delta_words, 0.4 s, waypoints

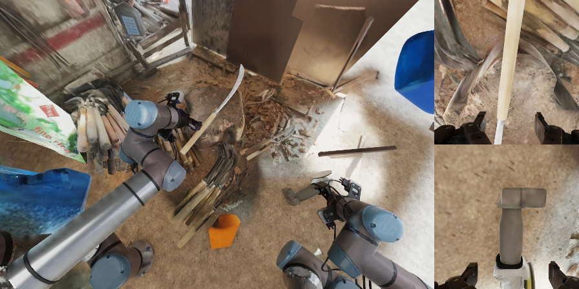R 430 745 63, 13 94 30, -42 -23 88, 87. L -130 598 380, 31 83 46, -79 -4 61, 64. Camera 875, -4 92 40, 100 4 0

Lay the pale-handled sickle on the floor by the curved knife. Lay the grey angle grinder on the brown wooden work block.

R down 1 near 1 tipaway 0 L right 28 down 25 away 33 tipaway 1 cw 4 close 1
